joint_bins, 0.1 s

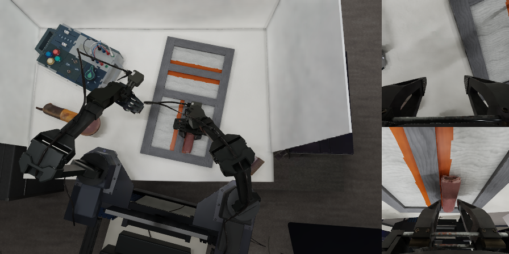R joints 41 29 21 15 57 31, 218 -39 43, -36 -1 -93, 2 -100 0, 38. L joints -14 -3 38 0 56 5, 280 228 154, -2 1 -100, -35 -94 0, 56. Camera 85 -73 1202, 15 3 -99, 22 -98 0

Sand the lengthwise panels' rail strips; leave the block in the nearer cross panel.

126 131 123 127 130 127 0 128 128 128 128 128 128 215
